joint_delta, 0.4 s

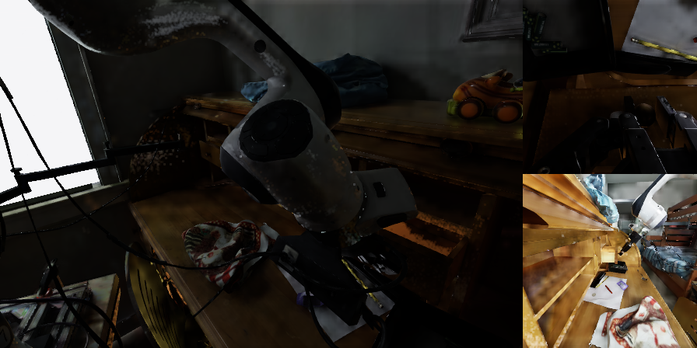R joints -9 16 -1 -124 73 163 -94, 647 -118 197, 58 18 -80, -30 95 0, 21. Camera 369 -393 521, 28 88 -39, 94 -33 -7

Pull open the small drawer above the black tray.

R479457501443545491433479
